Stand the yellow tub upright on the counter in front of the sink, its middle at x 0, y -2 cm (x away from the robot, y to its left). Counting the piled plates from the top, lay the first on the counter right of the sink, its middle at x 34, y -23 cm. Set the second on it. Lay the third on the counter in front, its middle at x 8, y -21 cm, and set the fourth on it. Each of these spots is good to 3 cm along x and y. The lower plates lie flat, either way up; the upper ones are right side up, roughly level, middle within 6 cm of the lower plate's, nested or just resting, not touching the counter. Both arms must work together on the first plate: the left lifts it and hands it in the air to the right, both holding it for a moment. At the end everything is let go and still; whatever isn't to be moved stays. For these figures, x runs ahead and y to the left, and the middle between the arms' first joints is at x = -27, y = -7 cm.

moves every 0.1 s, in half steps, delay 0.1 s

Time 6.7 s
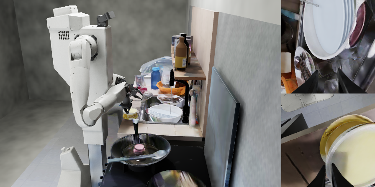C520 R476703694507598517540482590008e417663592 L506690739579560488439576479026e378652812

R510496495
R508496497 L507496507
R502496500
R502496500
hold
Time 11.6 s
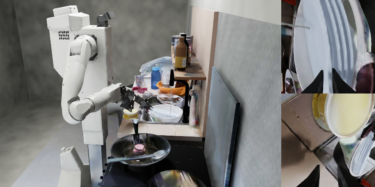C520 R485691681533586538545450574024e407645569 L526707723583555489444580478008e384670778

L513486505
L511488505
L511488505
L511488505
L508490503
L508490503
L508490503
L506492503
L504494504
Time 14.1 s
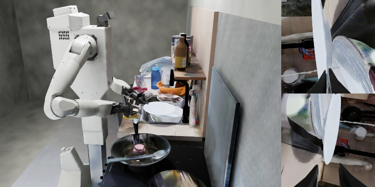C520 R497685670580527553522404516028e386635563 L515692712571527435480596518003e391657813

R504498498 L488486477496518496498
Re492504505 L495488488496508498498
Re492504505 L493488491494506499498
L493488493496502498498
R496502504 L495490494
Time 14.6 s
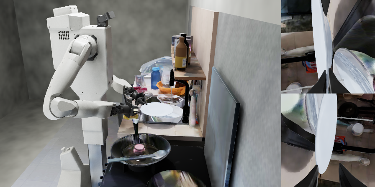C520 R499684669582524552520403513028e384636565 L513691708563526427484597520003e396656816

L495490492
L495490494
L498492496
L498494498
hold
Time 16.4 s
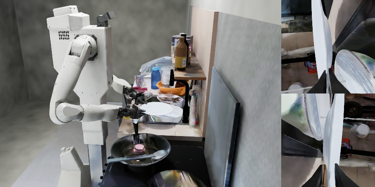C520 R510690674582522553520403511011e389647573 L512690708564525427484597519003e395656816

hold
hold
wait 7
L500500500498502500536
L500500500498500500536
L500508500504500502525
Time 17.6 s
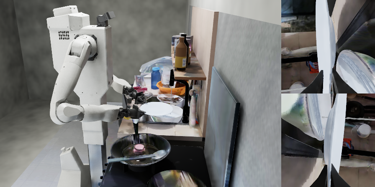C520 R510692674581524553521403511004e389648574 L512688707564522426485598516022e396656816

R500492502 L500514504504500502506
R502488502 L500510504
R502488502 L500508502
R502490502 L500508502
R502490502 L500506502
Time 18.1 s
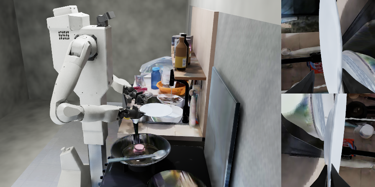C520 R510693674581525553522403512004e389648574 L512688707563522426485598516037e396656816

R502494500 L498506500
L489500509
L480496520
R507500487498508500497 L470490541500500502500
R515498474498514502497 L455490555501500506500
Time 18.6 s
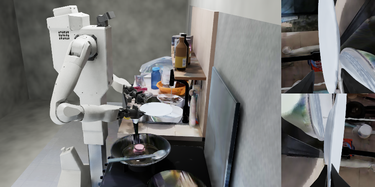C520 R510692674581524553521403511004e389648574 L512687709564522426486598517037e395655818

R534500442498528504497 L483494568498502518494
R546500421498538504497 L511500573493502529494
R560506414497546506497 L549502583492504537488
R565514423497548510497 L569498589490502543491
R572524440499548512497 L576500591491504545487
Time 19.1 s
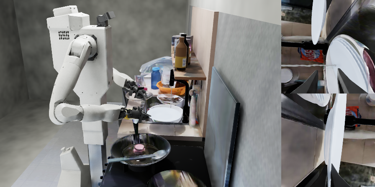C520 R521692655593528525527404507004e388650577 L513686728557532424462592511024e396643831

R580524456501546508497 L580494590488502543491
R570528473500534504497e526564580 L575496587490502541490
R554532482500524502497e518552575 L571496581492502537495
R524540496500512502497 L559496566493502529500
R505548506 L550496553494502523500
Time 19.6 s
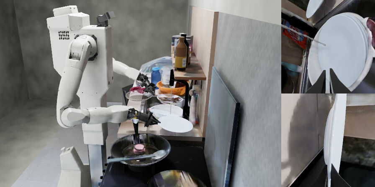C520 R536700645594534495534406498004e393662591 L531686749540543419430571503005e413637838

R498534504 L529498531495500515494
R502520500 L518496516497500506495
R502508502e490510519 L505500506
R500504504e490510519 L500502502
R498504504
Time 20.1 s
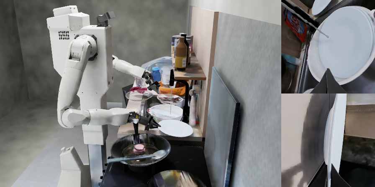C520 R536706645594535494534406498004e392664596 L537685756536544418424565502000e419635840

R497506506
R500504502
hold
hold
hold
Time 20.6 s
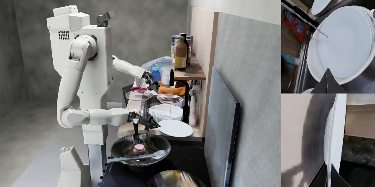C520 R536706645594535494534406498004e391665597 L537685756536544418424565502000e419635840

hold
R500506502500500502530
R500512502500500502530
R498518502502500502523
R494526501
R478524500 L512512497509496505500
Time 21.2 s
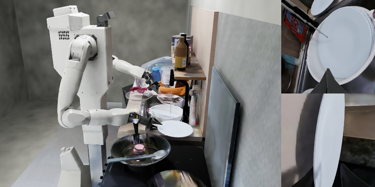C520 R537706646594533495533405498033e391665598 L537685756536544418424565502000e420636839

R464518500 L523520492517490506500
R448512501 L549530485529482507500
R458518498501500506500e462494504 L545520483525486506500
R455516495499500506500e458494504 L550518477525486506500
R467516495501502506500 L545514485521486504500
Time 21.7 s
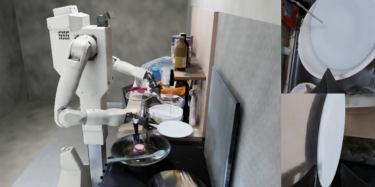C520 R531706646595531495531405498033e386664597 L543693753539562432419558506000e425640836

R468492503503502508500 L549526485527484505500
R478492500501502508500 L547518483523484506500
R476474500501500506500 L552526481527482507500
R479494494499500506500 L553516483525484506500
R480488518497488510500e490488485 L558520482529482505500
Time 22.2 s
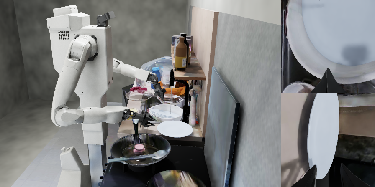C520 R527699647595531496531405498033e383663596 L552702750541579454413550508000e435647828

R484504518499490512500e491494495 L550518481525484506500
R481488532499484512500 L556522480527482505500
R484498522499490512500 L550520481525484506500
R486510556494470519500 L556528478527482505500
R493514545495476515500 L544518481518488502500
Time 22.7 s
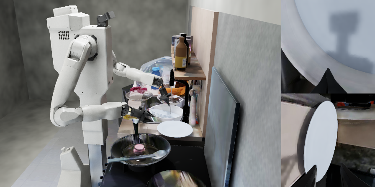C520 R525695654593537507537407504033e384661592 L562711747539590482409541507000e450653815

R493510567492464519500 L554528476522484504500
R493510587488452523495 L538546476519488504500
R489512614489442527495 L524570479512492503500
R504498562493466515500e552506499 L511534475
R506498558493470515500 L496530484
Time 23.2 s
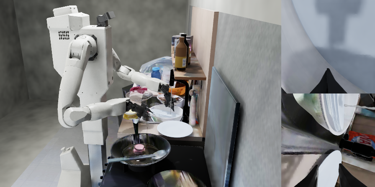C520 R523696677577552537545415527028e397660587 L571722742537593498407537504000e461656803

R490514581490460523500 L493530491
R489520588492462523500 L491528489
R514504561497476512500 L483528488
R522510536497488506500 L470528479
R517522526497494508500 L459526474
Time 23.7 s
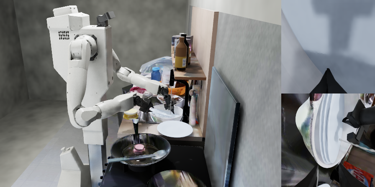C520 R525694694559561553543421543028e411663592 L571724739540592499408540504000e460659799

R512528523499498508500 L455526472501500506500
R512530523499500506500 L453528471499502508500
R508526519499500506500 L462526478497502508500
R507520513 L466524483497502508500
R501516506 L468524485497502510500
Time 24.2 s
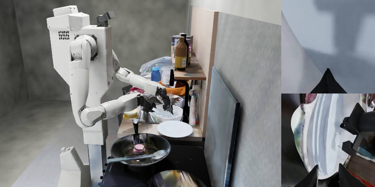C520 R529698700557562554543421544028e417666597 L569725737543590500410543503000e458660799

R496516500 L468524485497502510500e484514486
R490518497497502506500 L468524485497502510500e484514486
R490518497497502506500 L468526483499502510500
R490518499 L468526485499502510500
R490518497 L470524485499502510500
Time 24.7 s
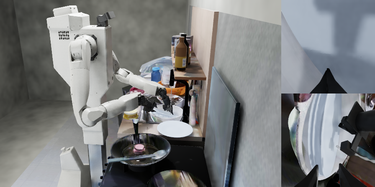C520 R530697701558562554543421544028e418666598 L569725737542591500409542503000e457661798

R492512497 L470524485497500510500
R496508498 L470524485497500510500
R498504498 L470524485497502510500
L470524485497502510500
L468524485497502510500
L468524485497502510500
R502502504 L470524485497502510500
R507504507 L470524485497502510500
R509504509 L470524485497502510500
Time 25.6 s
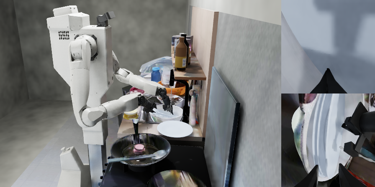C520 R530700700556564553545423545028e418666599 L569725737542591500409542503000e457661797

R509504511 L468524485497502510500
R513502511 L470524485497502510500
R513502511 L470524485497502510500
R513498513 L468524485497502510500e485512487
R513494513 L470524485497502510500e484514486
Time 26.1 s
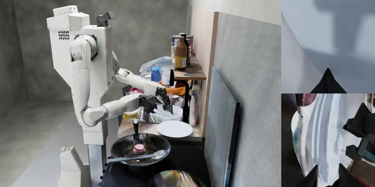C520 R531702703556564552546423544028e420667601 L568725737542591500409542503000e457661797

R516494514 L470526483499502508500
R518496514 L473522487499502508500
R518502514 L473522487497502508500
R516506514 L473522487497502508500
R513504511500498498472 L473508491497502508500
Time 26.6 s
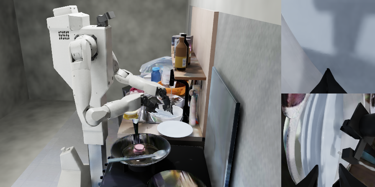C520 R534702705556564552546423544028e423668604 L568725737542591500409542503000e455662796

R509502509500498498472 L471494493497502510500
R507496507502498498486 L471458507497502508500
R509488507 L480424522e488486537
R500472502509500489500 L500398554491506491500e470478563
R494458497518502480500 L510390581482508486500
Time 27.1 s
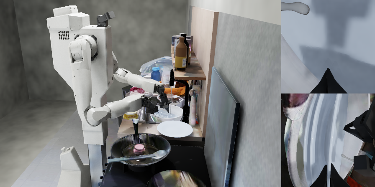C520 R535704706556565552546424545004e422669605 L560717735535594494406535505000e452660802

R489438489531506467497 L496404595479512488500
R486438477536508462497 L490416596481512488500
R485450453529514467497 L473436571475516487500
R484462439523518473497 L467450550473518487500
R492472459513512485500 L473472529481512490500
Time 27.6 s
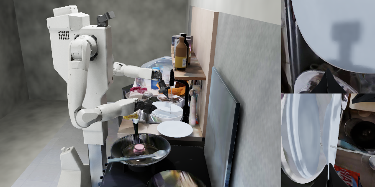C520 R532694702571538560529407524002e410668600 L559696752541587472411545506000e442652819

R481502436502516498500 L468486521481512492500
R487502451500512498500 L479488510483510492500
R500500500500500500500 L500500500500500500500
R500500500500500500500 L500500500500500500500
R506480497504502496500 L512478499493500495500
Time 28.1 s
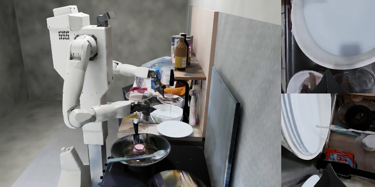C520 R530691691579529554524404516000e401665595 L550695754539580455412547508000e431650826

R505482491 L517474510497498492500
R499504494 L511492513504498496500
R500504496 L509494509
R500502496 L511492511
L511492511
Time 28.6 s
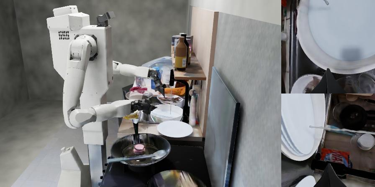C520 R531688691580526554522403514000e402665596 L551692752540578452413549507000e431650825

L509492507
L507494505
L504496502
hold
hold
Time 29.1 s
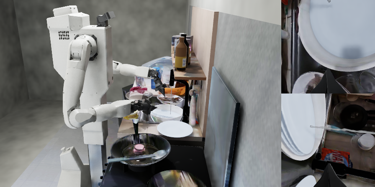C520 R531688691580526553522404514000e402665595 L552692754541578453413549507000e432650825

hold
R492508499493494507514 L512512495506496501500
R486516497486486516508 L521524492514492503500
R475528494474476525517 L536540482525488506500
R490510497481484514510 L538530476521488504500
R491508495480480516507 L547532471522486504500
R492508499487486513500 L542526480521488504500
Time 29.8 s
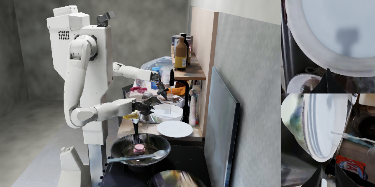C520 R526695690567548557535412532018e406662589 L558701752541586471411545507000e440653819

R495508507487486511507 L546542475525486506500
R504500502492494505507 L542528476518488502500
R501508508491490509505 L545542471522488504500
R501504508495492507500 L538528476519490504500
R511504513496496502500 L526548479513492505500
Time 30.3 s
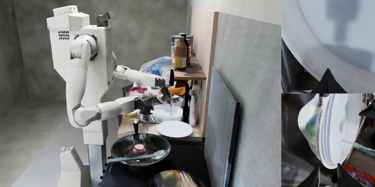C520 R524698691557558558540419543024e411661588 L566710748541591493409541506000e451657809

R518504520498496502500 L521554472504496502500
R521508530 L506562479
R526504534 L492554477
R523502528 L482542478
R516502522 L480532478
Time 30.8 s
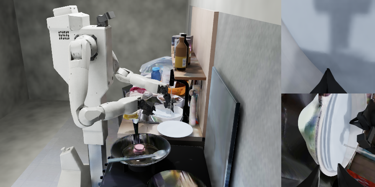C520 R528701695553562558541421546024e416663592 L571723743540592500408540505000e456661799

R511500513 L469528473
R507498509 L458528466
R503496506 L456526464499500506500
R500496504 L454526466497502508500
R501496506 L463524474497502508500
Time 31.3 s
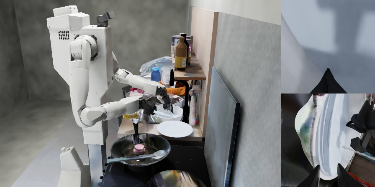C520 R530701697554561558541421545024e418664594 L569723740544590503410544504000e455662797

R500498504 L466526477497504510500
R500498504 L468526479497504510500
L468524479497502510500
L468524479497502510500
L468524479497504510500
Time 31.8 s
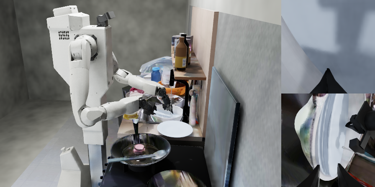C520 R530701697553561558541421546024e418664594 L569723740544590503410544504000e454662797

L468524479495504511500
L468524479495504511500
L468524479497504510500
L468524479497504512500
L468524479497504512500
L470524479495504513500e489508489
L470524481495502511500e489510489
L470524479497502510500
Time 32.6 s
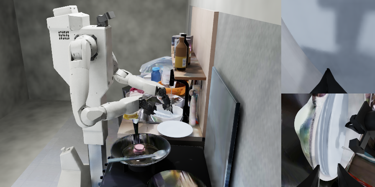C520 R530701697553561558541421546024e418664594 L568723739544590503410544504000e454663797

L472522483497504508500
L472520483497504508500
L472520483497504510500
L474522485497502510500
L474522485497502510500
R507498507 L472522485497502510500
R514496515 L472522485497502510500
R516498518 L474520485497502510500
